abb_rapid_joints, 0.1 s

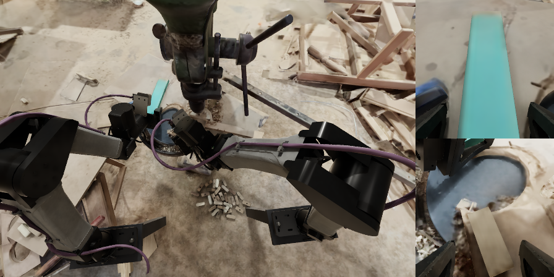R joints 52 115 59 11 11 12, 327 54 39, 58 43 -69, 58 -81 -1, 52. L joints -15 122 43 50 3 2, 458 178 14, 83 -28 -48, -32 -95 0, 68. Camera 86 -7 614, 34 -4 -94, -10 -100 1
T_ROB_R: MoveAbsJ [51.6,114.7,59.3,10.6,10.9,11.7], vmax, fine, tool0;
T_ROB_R: g_MoveTo 52.1;
T_ROB_L: MoveAbsJ [-14.8,122.2,42.9,50.4,3.4,2.0], vmax, fine, tool0;
T_ROB_L: g_MoveTo 68.0;

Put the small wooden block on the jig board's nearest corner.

T_ROB_R: MoveAbsJ [51.2,120.7,62.9,11.2,11.0,11.7], vmax, fine, tool0;
T_ROB_R: g_MoveTo 50.0;
T_ROB_L: MoveAbsJ [-14.9,122.1,42.7,49.8,3.3,2.2], vmax, fine, tool0;
T_ROB_L: g_MoveTo 68.2;
